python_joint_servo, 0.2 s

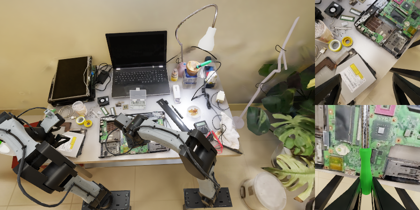R joints 55 111 88 -59 5 40, 241 84 90, 15 6 -99, 26 -97 -1, 18. L joints 54 101 92 -88 34 100, 251 414 194, 40 -41 -82, -70 -71 2, 77. Camera -84 4 904, 56 -2 -83, -3 -100 0
right.servo_j([0.957, 1.935, 1.531, -1.031, 0.094, 0.691])
right.gripper.move(0.018)
left.servo_j([0.939, 1.759, 1.606, -1.533, 0.597, 1.746])
left.gripper.move(0.077)

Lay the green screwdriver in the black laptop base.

right.servo_j([1.014, 2.093, 1.724, -1.096, 0.098, 0.826])
right.gripper.move(0.000)
left.gripper.move(0.078)
